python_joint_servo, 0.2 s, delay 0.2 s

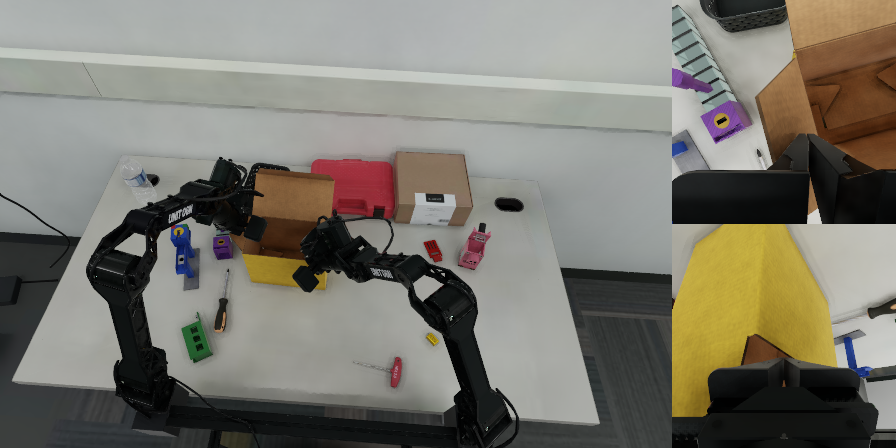R joints 43 128 75 7 -12 -12, 373 60 187, 36 61 -70, -86 51 0, 0. L joints -11 114 75 -33 1 5, 424 251 220, 32 -10 -94, -27 -96 1, 0. Camera -138 -41 1136, 55 3 -84, 9 -100 2
right.servo_j([0.753, 2.230, 1.306, 0.125, -0.205, -0.204])
right.gripper.move(0.000)
left.servo_j([-0.186, 1.995, 1.313, -0.569, 0.025, 0.091])
left.gripper.move(0.000)

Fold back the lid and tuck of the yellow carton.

right.servo_j([0.751, 2.236, 1.315, 0.105, -0.211, -0.207])
left.servo_j([-0.138, 2.008, 1.270, -0.515, 0.040, 0.142])
